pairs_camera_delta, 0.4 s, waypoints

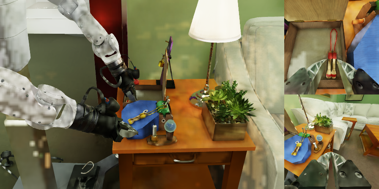R -29 126 866, 78 30 55, 39 45 -80, 7. L -36 22 1299, 43 80 42, -6 49 -87, 31. Camera 681, 0 -87 -49

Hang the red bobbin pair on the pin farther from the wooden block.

R: position x=+0 y=+0 z=+0 rotation rx=+0.1 ry=+0.0 rz=+0.1 | L: position x=-2 y=+4 z=+3 rotation rx=-0.3 ry=+2.6 rz=+1.5 grip=+1
